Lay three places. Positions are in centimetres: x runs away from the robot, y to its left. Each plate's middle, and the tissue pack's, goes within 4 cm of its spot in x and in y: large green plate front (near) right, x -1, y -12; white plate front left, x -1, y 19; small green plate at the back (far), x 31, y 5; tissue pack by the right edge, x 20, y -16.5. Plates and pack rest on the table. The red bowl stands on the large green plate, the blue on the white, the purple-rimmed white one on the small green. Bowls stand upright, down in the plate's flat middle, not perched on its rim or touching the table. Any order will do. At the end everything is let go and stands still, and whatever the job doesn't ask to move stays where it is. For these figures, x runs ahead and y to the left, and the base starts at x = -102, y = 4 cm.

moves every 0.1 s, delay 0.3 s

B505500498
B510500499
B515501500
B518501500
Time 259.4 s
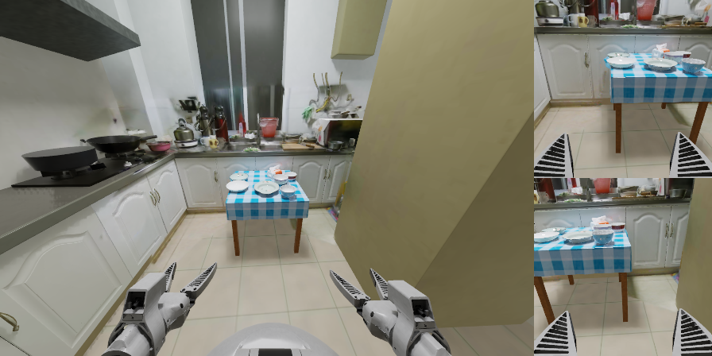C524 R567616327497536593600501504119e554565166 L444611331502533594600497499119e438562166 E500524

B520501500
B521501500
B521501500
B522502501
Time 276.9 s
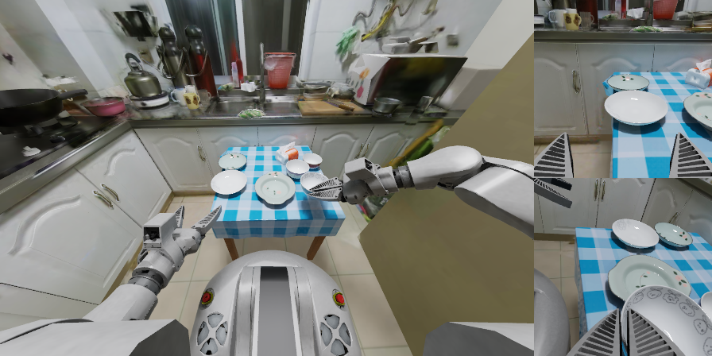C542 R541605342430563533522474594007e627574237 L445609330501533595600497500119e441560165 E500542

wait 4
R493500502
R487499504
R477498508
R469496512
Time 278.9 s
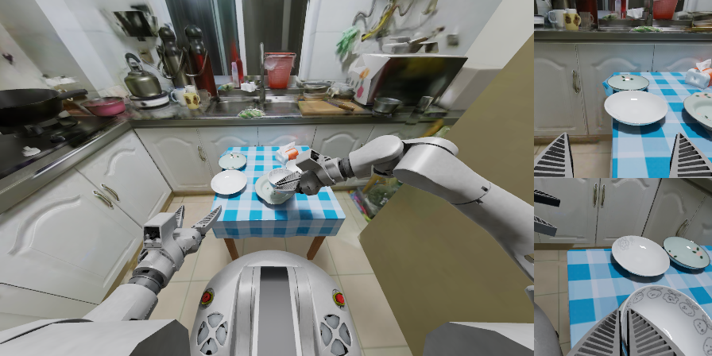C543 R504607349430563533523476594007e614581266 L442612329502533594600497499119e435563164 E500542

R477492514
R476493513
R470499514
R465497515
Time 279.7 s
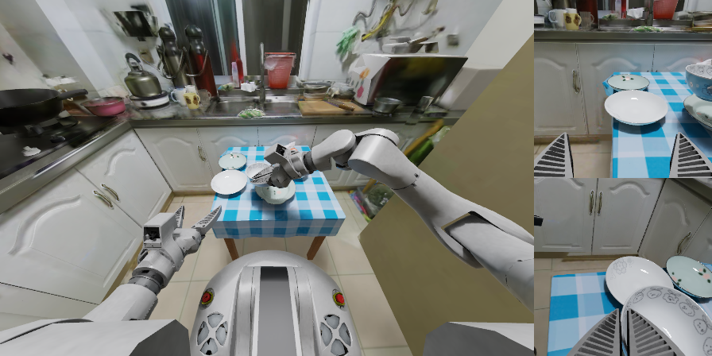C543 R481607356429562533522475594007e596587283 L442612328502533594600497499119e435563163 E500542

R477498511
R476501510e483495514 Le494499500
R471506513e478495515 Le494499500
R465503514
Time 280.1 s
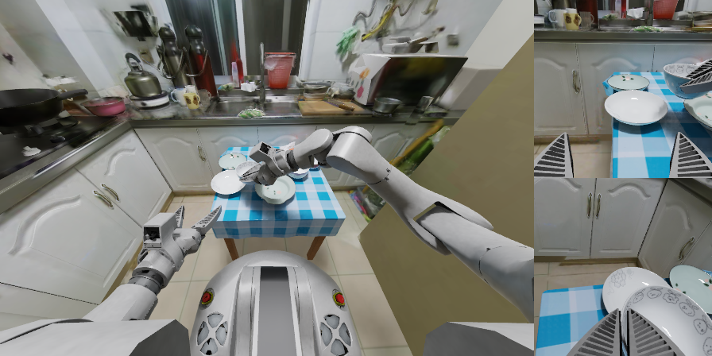C543 R470608360429562533522475594007e587588289 L442612328502533594600497499119e434563164 E500542

R475500510
R476504509
R472511512
R470512510
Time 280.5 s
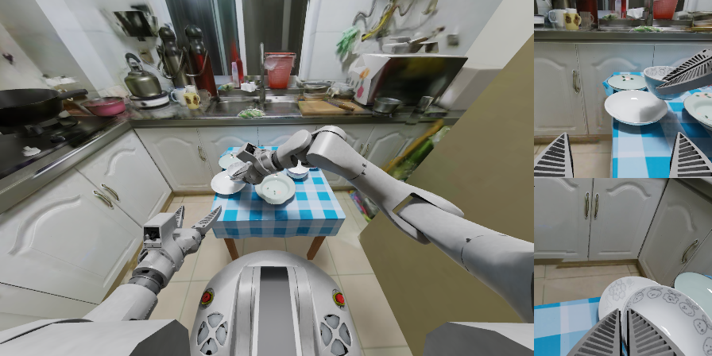C543 R460611363430563533523475594007e579587293 L442612328502533594600497499119e433563164 E500542

R473515510
R474521510
R484513506
R491512504
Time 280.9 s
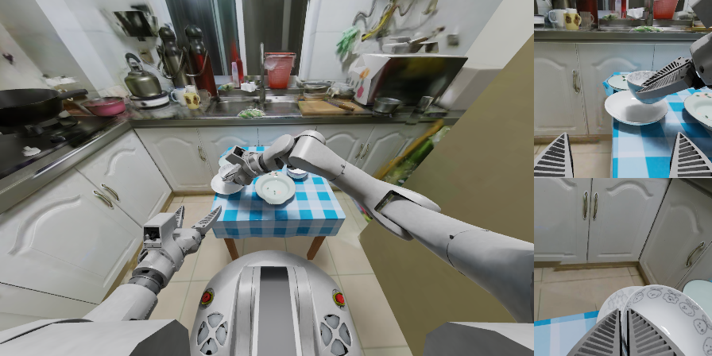C543 R450618367430563533523475594007e572588295 L442612328502533594600497499119e433563164 E500542

R493518504e499502498
R495518502e500502498 L507500502500501502500
R498511502 L515500503501502505500e487504504
R500505503500501500529 L523501505502505510494e481507507
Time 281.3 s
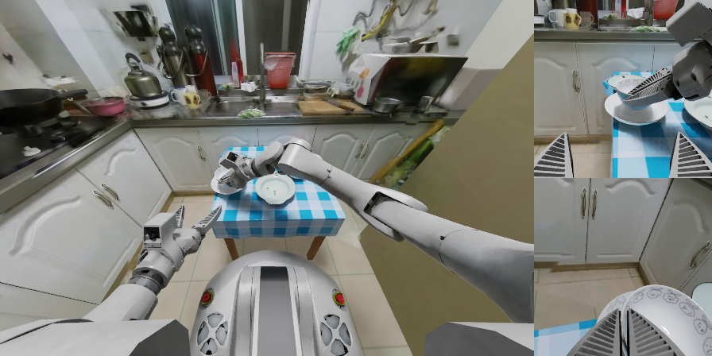C543 R445625369430562534523475594007e568589294 L442612328502533594600497499119e432563164 E500542

R501503502500501500529 L528502505502508514494
R500502502501500500521 L528502505503509515486
R501501502 L527502505503509516489
R501497501 L526503505503509516485
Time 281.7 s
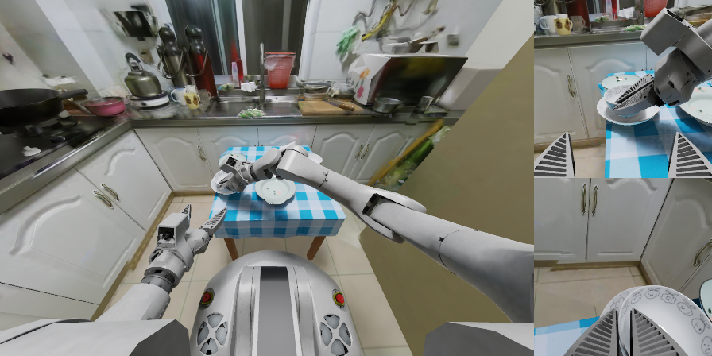C543 R444627369429562534523475594032e568590293 L450613330503531595599510493113e427565166 E500542

R500492500 L524504504503509516490
R499483497 L522506503503509517485
R498474495 L521506503503509517490
R498468494 L520506503502508517485
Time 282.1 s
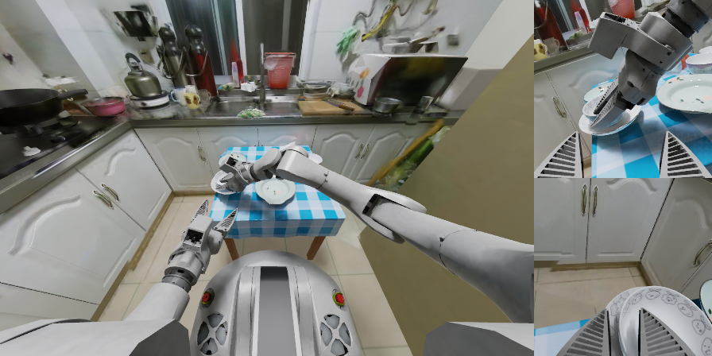C543 R444627368430562534523475594034e568590294 L460614331509528596593533482090e420570172 E500542

R498464494 L518505503502508516490
R498475497 L510503503502505510500
R498481499 L512504503502505511490e498509508
R499481500 L516505503502507515490e497512511
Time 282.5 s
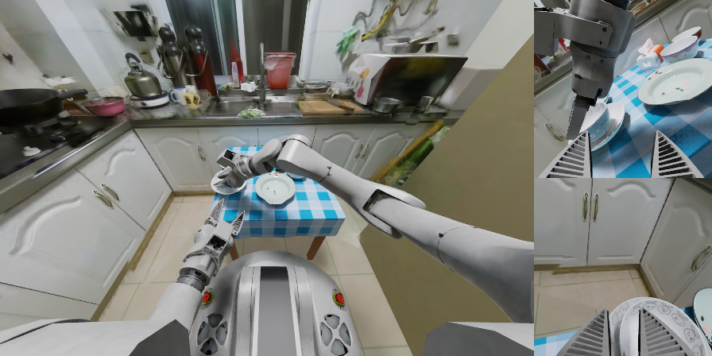C543 R444615366430562534523475594034e567587296 L469616332514526595580554473068e414575177 E500542

R499486500 L517507504502508516484
R499494500 L517506504503508517489
R499498500e503492506 L517506504503508517485
R499498500e504492506 L516506505503508517490
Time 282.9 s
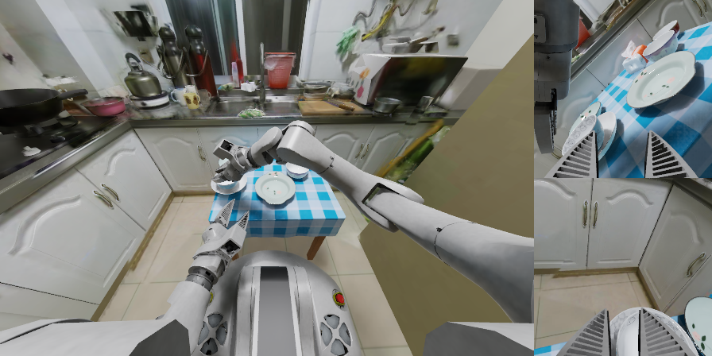C543 R443609366430562534523474594034e565584299 L476618333519526595563571468049e411579183 E500542

R502499504 L516506506503508517487
R501500502 L515506506503508517492
L514506507503508517500
L515506507503508516500
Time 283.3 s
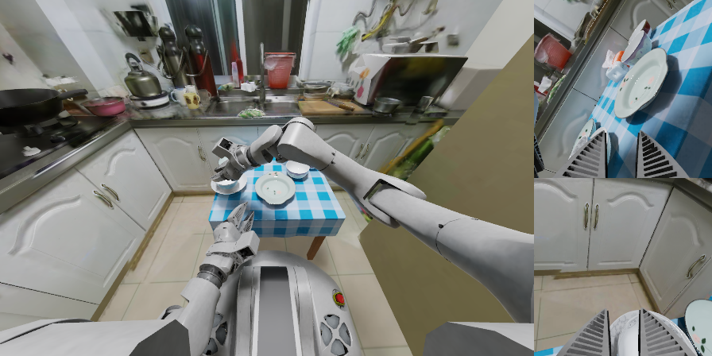C543 R443608366429562534523474594034e566583300 L483620333524527593543583465030e409584190 E500542

Re504493505 L514506508503508516500
Re505491506 L513506509503508516500
R501497504 L508503507502504510500
L508502507502503508500
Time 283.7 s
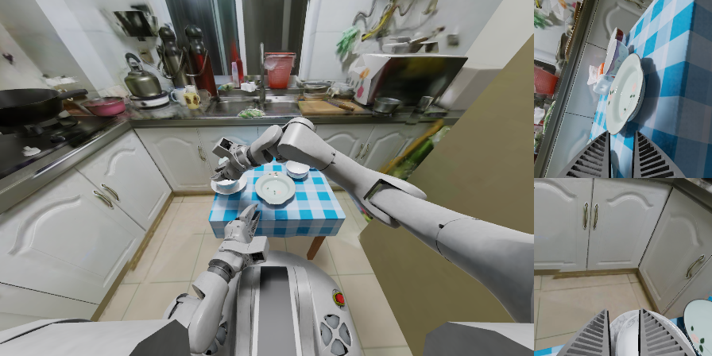C543 R443608365429562534523475594035e567583300 L490624336529529591514593465027e407589197 E500542

L508503508502504508500
L507502508502504508500
L506501506502504507500
Re505492506 L504500504501502504500
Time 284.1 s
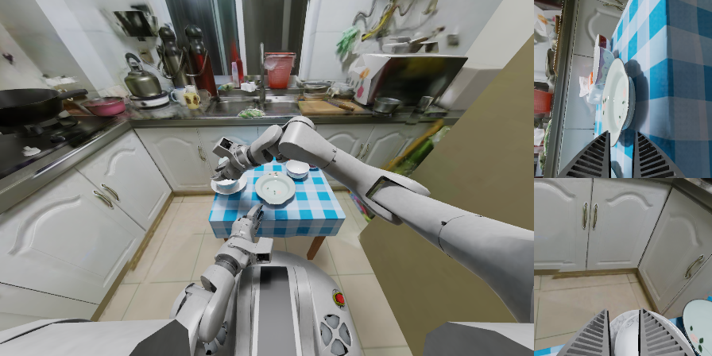C543 R443608366429562534523474594035e568581301 L493626338530531590502594467027e407592202 E500542

Re506491506 L502500504501501503500
R502497504 L503501504
L503501505501501502500
L503501505501502503500
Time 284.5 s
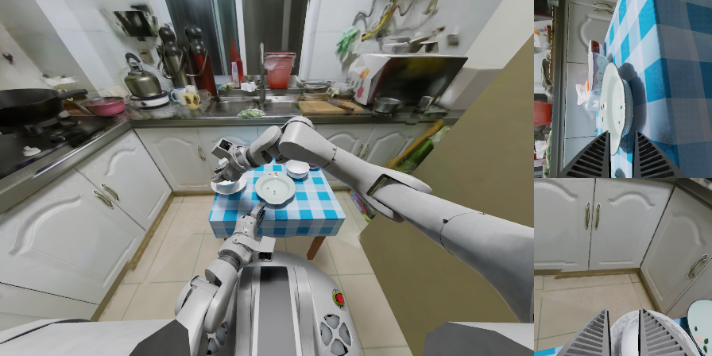C543 R443608366429562534523474594035e569580302 L495627339532532589495595468027e407594205 E500542

L502501505501502504500
Re505492505 L501500504
Re504492505 L500498502
R502497505 L500498501
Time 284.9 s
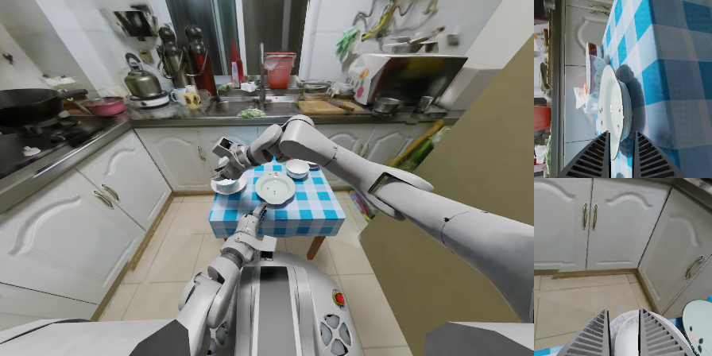C543 R443608366429562534523474594035e569579303 L496628341532532589491595469027e407595207 E500542

hold
L501498501
L500498501
hold
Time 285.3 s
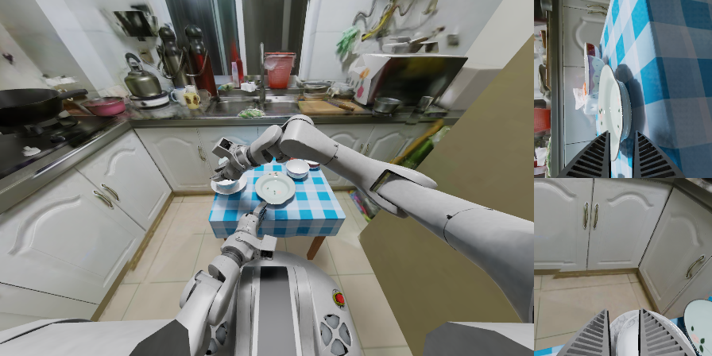C543 R443608366429562534523474594035e570578303 L496628341532532589490595469027e407595208 E500542

hold
hold
hold
hold
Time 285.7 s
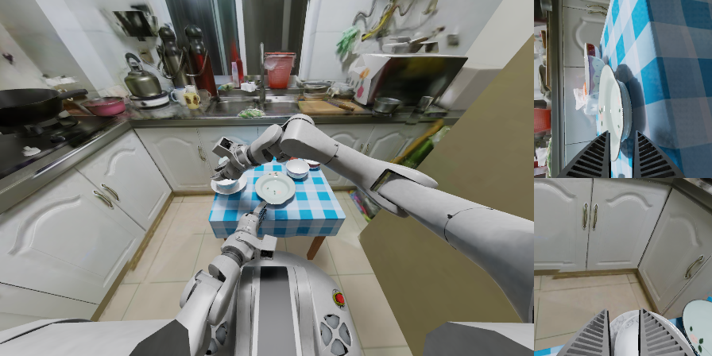C543 R443608366429562534523474594035e571578303 L496628341532532589490595469027e407595208 E500542

L502501507
L504503513
L507507519
L508509524
L507507523
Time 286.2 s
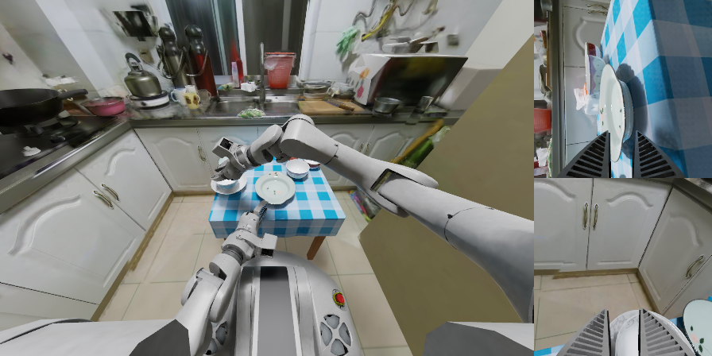C543 R443608366429562534523474594035e571578303 L497628344532532589490595470027e409597210 E500542

L507506519
L506505512
L504504508
L503504504499500499473
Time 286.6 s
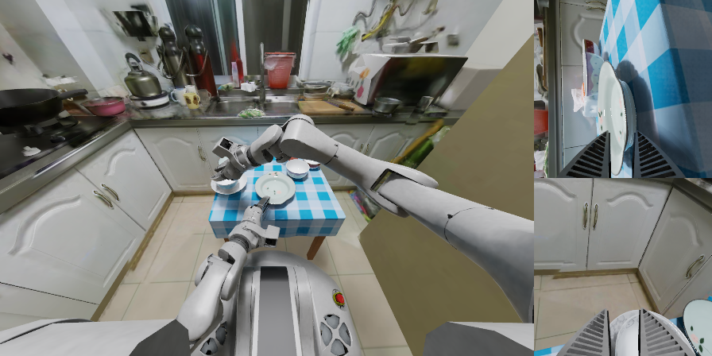C543 R443608366429562534523474594035e571578303 L500631352532532589489595470027e412601216 E500542

L502503501499500499473
L501502499500500499493
L501502499
L501504498
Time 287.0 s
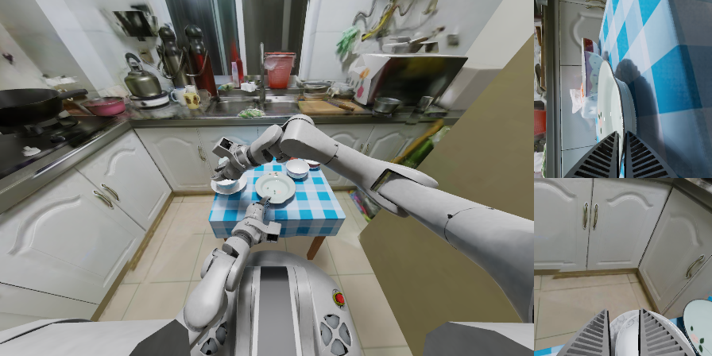C543 R443608366429562534523474594035e571578303 L501631355532532589490595470004e414603218 E500542

L501504498
L501499498
L501495498
L500485499
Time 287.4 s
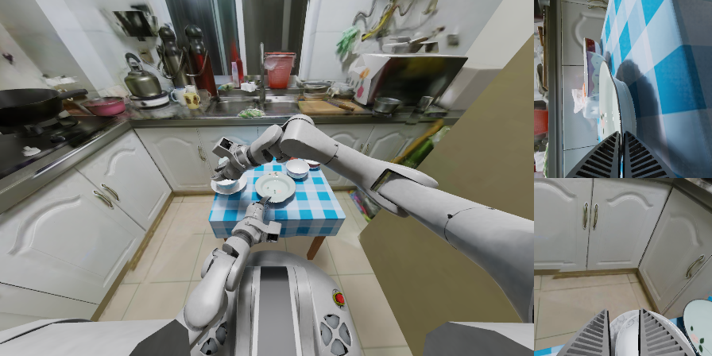C543 R443608366429562534523474594035e571578303 L501631355532531590490595471004e414603218 E500542

L500477500
L499470501
L499466503
L500475503
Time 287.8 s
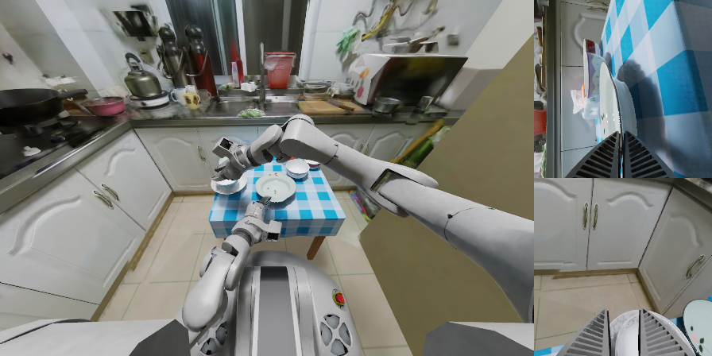C543 R443608366429562534523474594035e571578303 L501627353532534588490594468003e414603219 E500542

L500485504
L499491503
L499491503
L499492503
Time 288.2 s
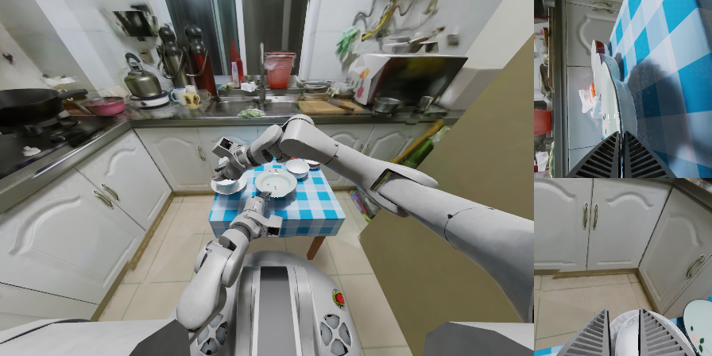C543 R443608366429562534523474594035e571578303 L501622354532533588490594468003e414603219 E500542

L499492502
L499493502
L499496502
L500498501
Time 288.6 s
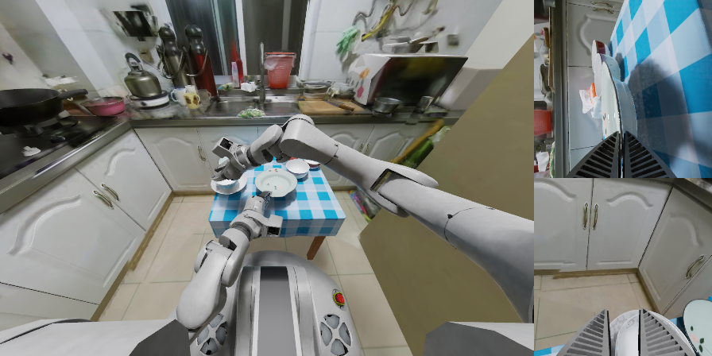C543 R443608366429562534523474594035e571578303 L501621354532533589490594469003e414603219 E500542

hold
hold
hold
hold
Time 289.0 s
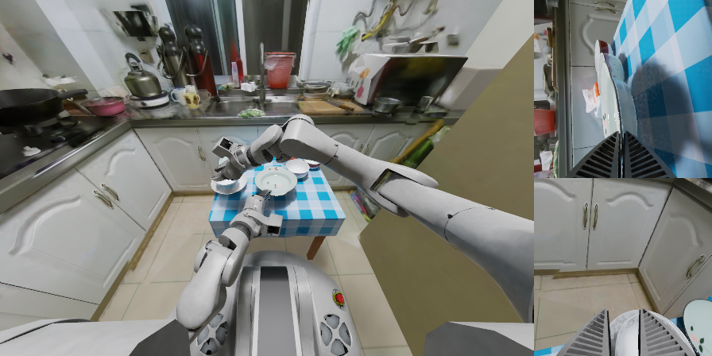C543 R443608366429562534523474594035e571578303 L501620354532532589490595470003e414603219 E500542

L502499493500501500497
L504498487500502500497
L509498475499506500497
L512498467499509501497
L509501475499506500497
R507500504499501500500e509493503 L514502476499510500497
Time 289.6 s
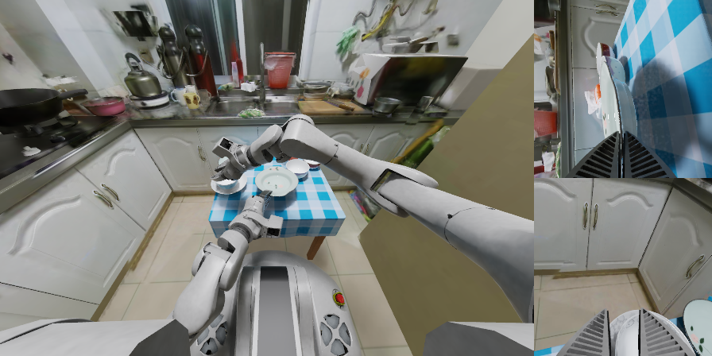C543 R443608366429562534523474594035e571578303 L502618350535531588489595471003e411601217 E500542

R515500508e516491503 L520499472499517500497
R527498517500503500500 L522500478500518501497
R532499516499504501500 L520503488500516501497
R530498514499503502500 L516502496500513500497
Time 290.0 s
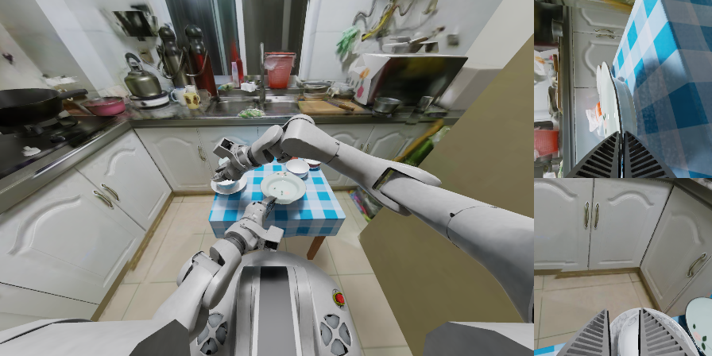C543 R448608368430562535524475594035e575576303 L509617339551531580484595473003e401593217 E500542

R530500513499503501500 L515503503500512501497
R532499515499505501500 L517505507499513501497
R532499515498505502500 L516505511500513501497
R521501508498503501500 L509503509501508501497
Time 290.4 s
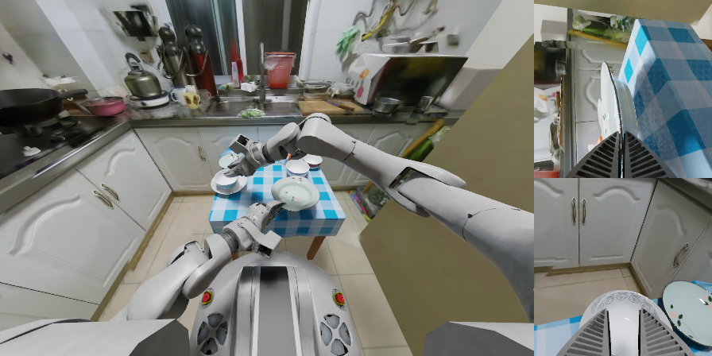C543 R459608374431562537529476593035e583575302 L516617337564532570480595476003e393588225 E500542

R522500509498503501500 L509503512501507500497
R527499512498504502500 L513507514499509500497
R533500516498506502500 L515508517500511500497
R521501509499504502500 L509503513501507500497
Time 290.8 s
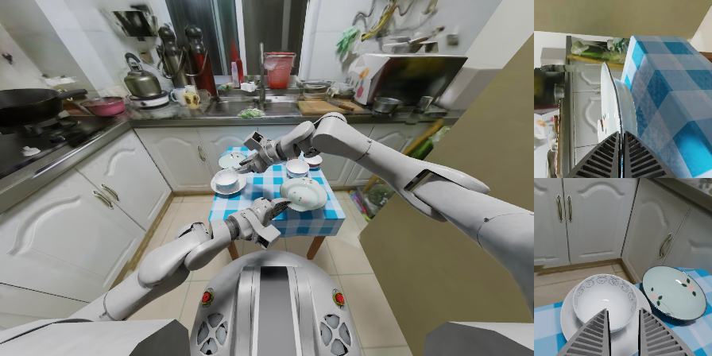C543 R469608378432562540534479592035e589575299 L521619340573532560476595479003e391587236 E500542

R521501509499504502500 L506504513500505500497
R527499512498505502500 L510508513499507500497
R533500515498506502500 L511509517500508500497
R522501510498504501500 L506503513501505499497
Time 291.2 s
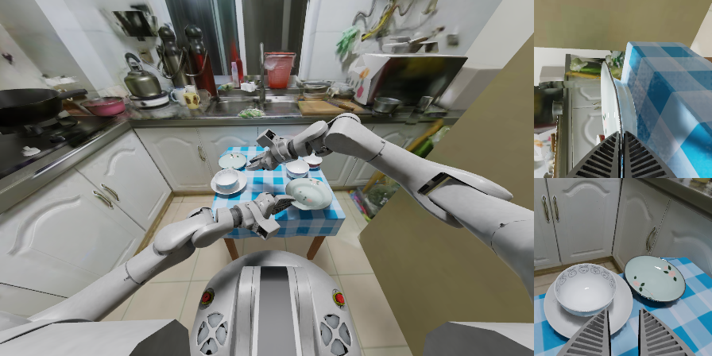C543 R480608383433560543541482589035e595575296 L526622344580532551473595482003e392588246 E500542

R522502510498504501500 L503504510500503499497
R528499513498505502500 L505509507499503499497
R534500516497507502500 L505510508499504499497
R522501510498505502500e504505493 L503505506
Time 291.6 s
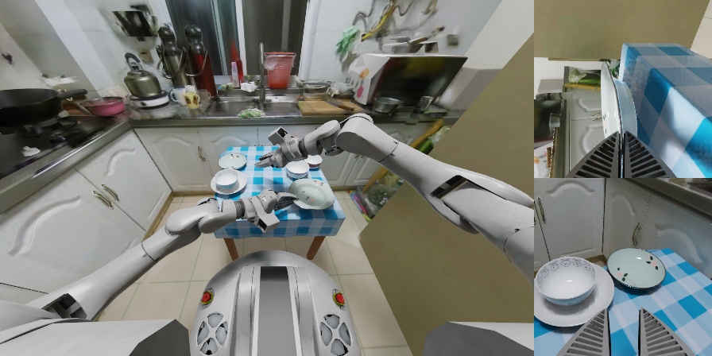C543 R490608388435560546548485587035e599575293 L530626349584532544472595485003e394588255 E500542

R522502510498505502500e503506492 L500503504
R529506511497506502500 L501504501
R535505514497507502500 L501506500499501500497
R522503509498504501500 L500505500
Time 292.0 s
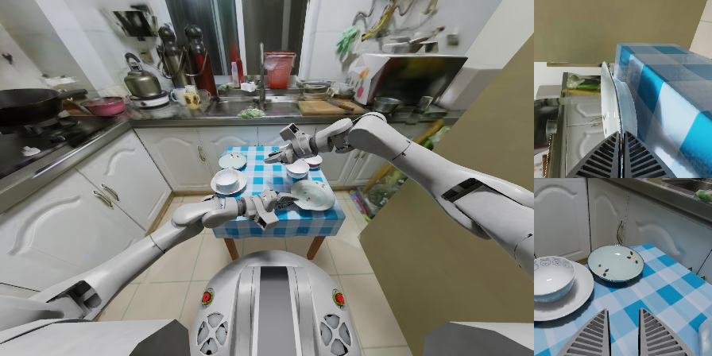C543 R500607394437559550555488583035e603575290 L531629351585532541471595486003e395589258 E500542

R521501510498504501500 L499504500499500500525
R527499513497506502500 L499504500499500500525
R534500516497508503500 L499504500499500501517
R522502510498505502500 L499503499
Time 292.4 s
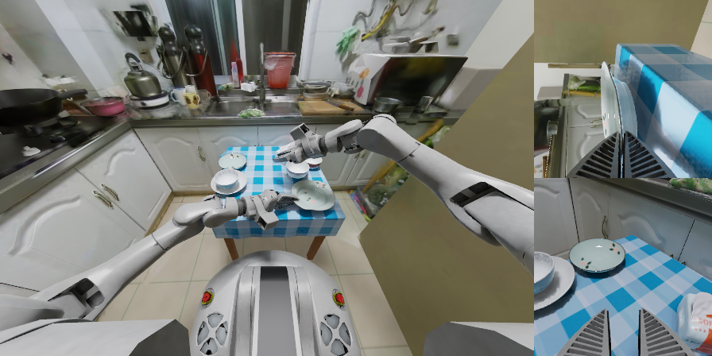C543 R513608399440560553562493578035e605575287 L531629351586531540472595486017e396589259 E500542

R522502510498505501500 L499503499
R528500514498507502500
R535501517498508503500e501504496
R523503510498505502500e499505497
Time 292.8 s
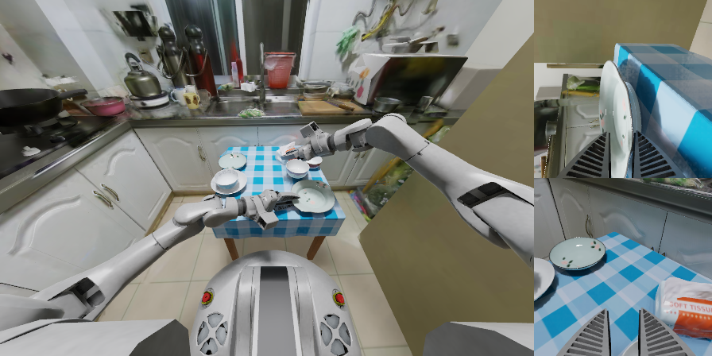C543 R521609403442560556568497573035e607574286 L531630351586532540471595486027e396589259 E500542

R520507507497505501500 L498499498
R527504512497507502500 L495498497
R533503515497509503500 L493498498
R522504509498506502500 L496499499
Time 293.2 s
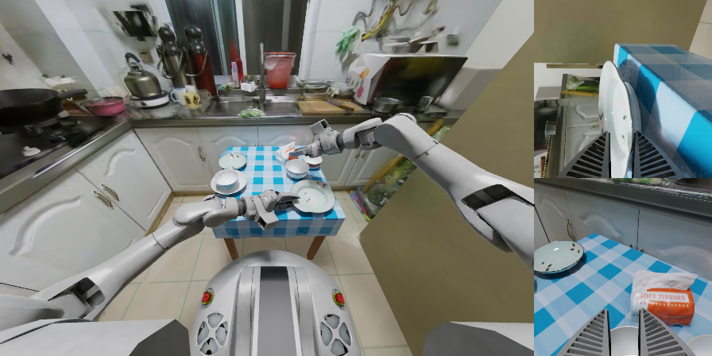C543 R534609410446559560575501566035e607575285 L531630351586532540471595485027e395588259 E500542

R523504509497505501500 L493497497
R529503513497507502500 L489495494
R533501516497509503500 L487496492
R521502510498506502500 L492498493
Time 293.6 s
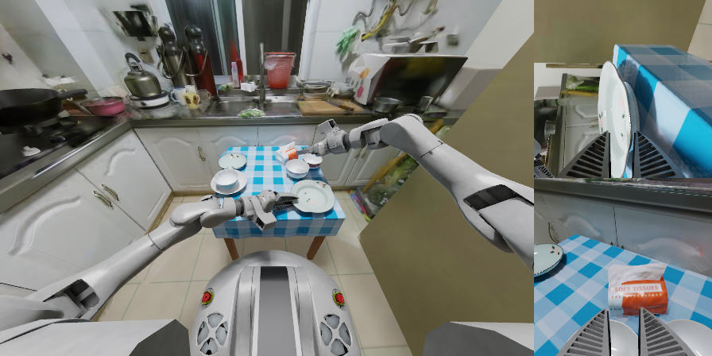C543 R543610414450560563580505559035e607574285 L529629350586532540471595485027e394587258 E500542

R520503510498506502500 L490496492
R527503514497508503500 L485491491
R532504516496509503500 L482492488
R520501510498506502500 L488497490
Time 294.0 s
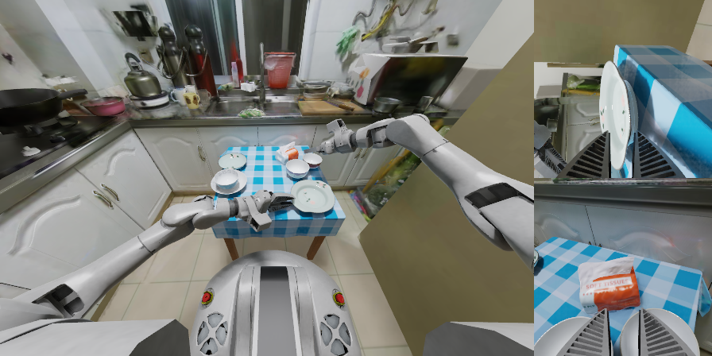C543 R556612419455561566586510549035e607574286 L523626348586532540472595485027e390583254 E500542

R517501509498506502500e492503505 L493492492
R519505510498507503500e491504506 L494484495
R517511508497506503500 L494486496
R515509507497505502500 L495490497
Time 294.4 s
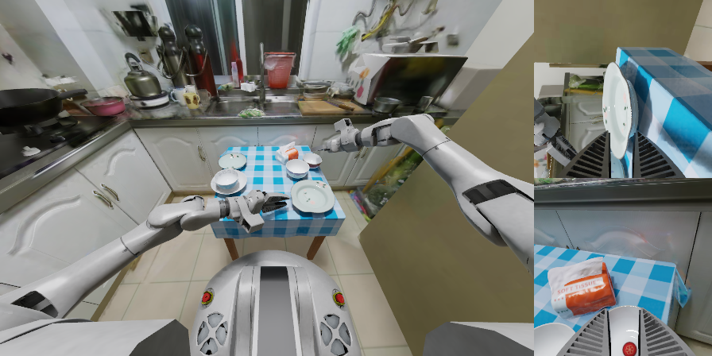C543 R565611424460561568590514541035e606573288 L519623346586532540472595485027e386579252 E500542

R512503507498504501500 L496491498
R508502504499503501500 L496494499
R506504503499503501500 L497495500
R504505502 L498495501e500501497
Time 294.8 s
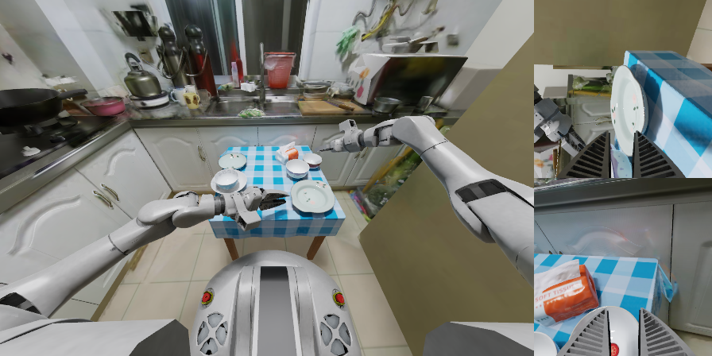C543 R571615427463562569592518533035e603574290 L517618344586532540471595486027e384576251 E500542

R502506501499502501500 L499495501e501502497
R502505501 L501495499
R501505501499502501500 L501495499
R502504501 L500495500
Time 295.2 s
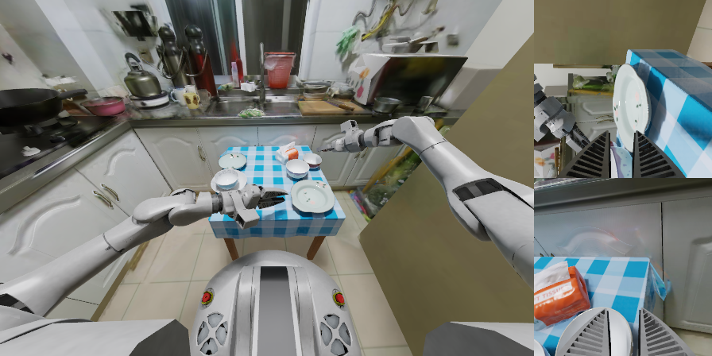C543 R573617428465563570594519530035e602574290 L516616345586532540471595485027e384575250 E500542

R501505501500502501500 L500495501
R501503500 L499496501
R498501499 L499497501
R498498500
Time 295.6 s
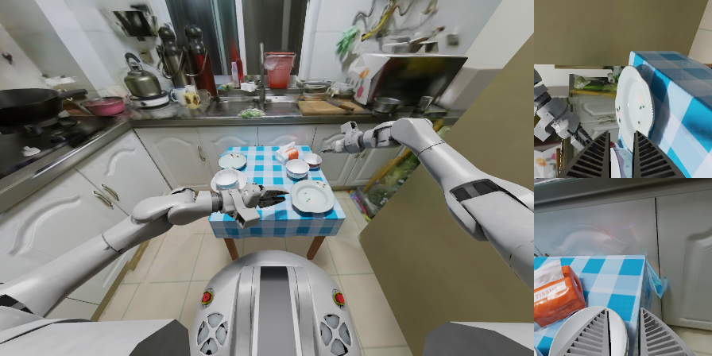C543 R575619429467563570594520527035e602575290 L517614344586532539471595485027e384575250 E500542

R498499500 L499500502
R498499500 L499500502
R498498500 L499500502
R498498500
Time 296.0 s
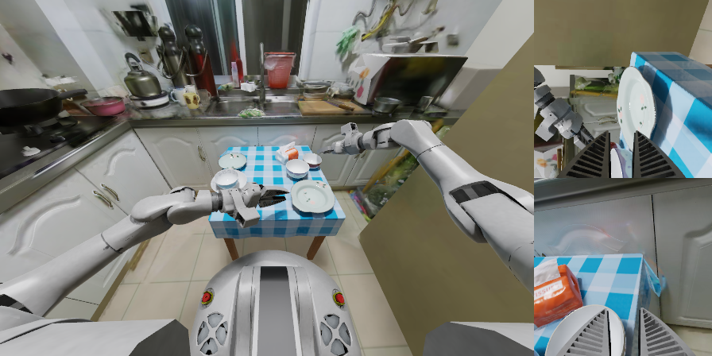C543 R575620428467563570594520527035e602575290 L517614344586532539471595485027e384575250 E500542

hold
hold
hold
hold
R499506500
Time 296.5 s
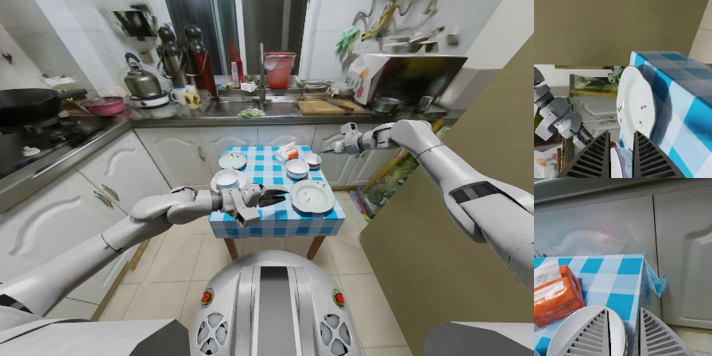C543 R574619429466563570594520527035e601576290 L517614344586532540471595485027e384575250 E500542

R497511500
R496518500
R496525499
R496524498
R497520498
R498515498
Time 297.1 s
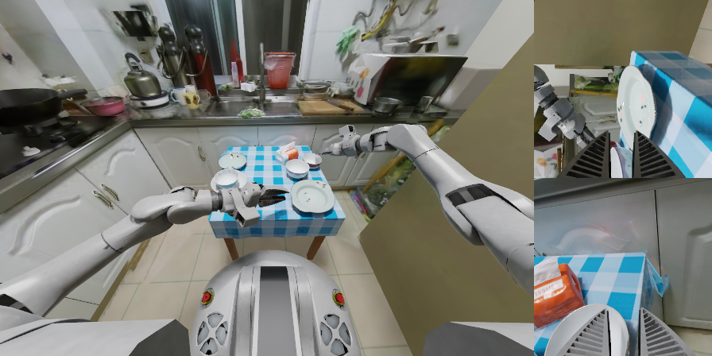C543 R573624429466562571594520527035e600578289 L517614344586532540471595485027e384575250 E500542

R499512498
R500508499499500500465
R501505499499500500465
R501503499499500499485
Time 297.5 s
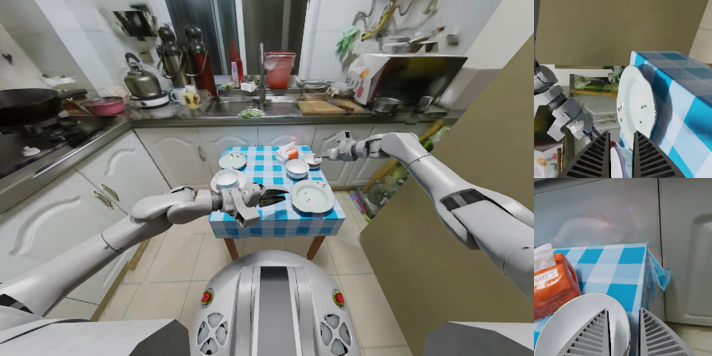C543 R571629429466562571594521527025e599580288 L517614344586532540471595485027e384575250 E500542

R500502499500499499493
R501502500500499499493
R501502500500500499493
R502497499
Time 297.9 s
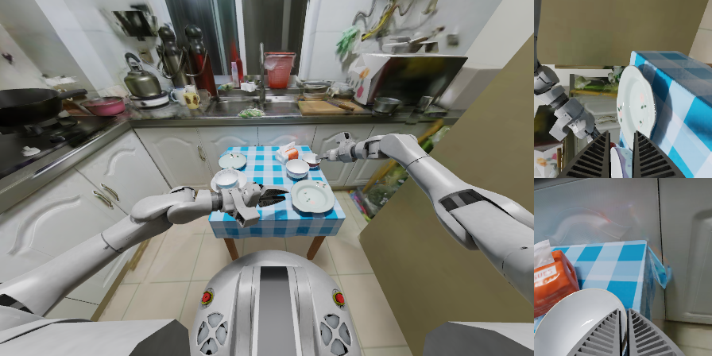C543 R571630429466562570594521527007e599580288 L517614344586532540471595485027e384575250 E500542

R502492499
R500483499
R500474501
R500463502
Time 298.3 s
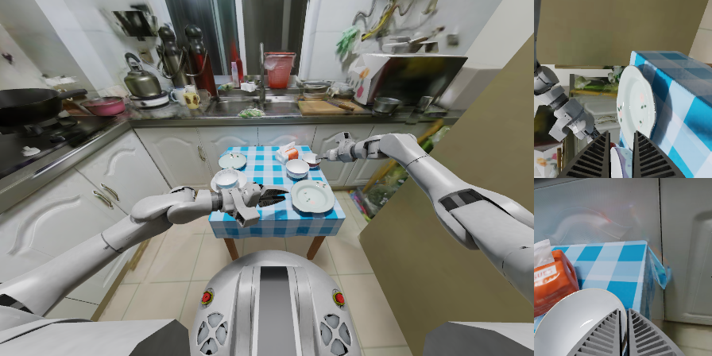C543 R571630428467563570594520527007e599579289 L517614344586532540471595485027e384575250 E500542

R501458502
R501460502
R500464502
R500478501
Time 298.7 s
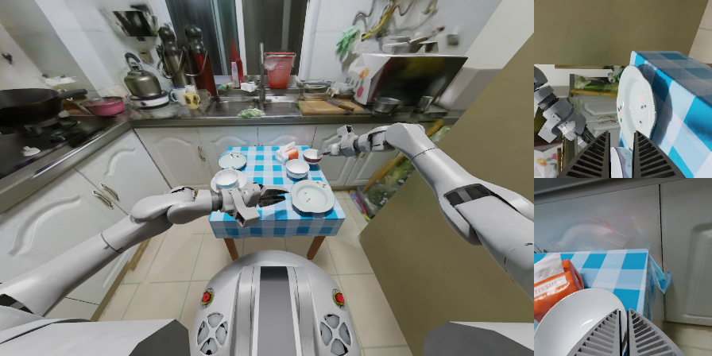C543 R571617428467563570594520527007e600575291 L517614344586532540471595485027e384575250 E500542

R500489501
R500496500
R500495501
R500496501
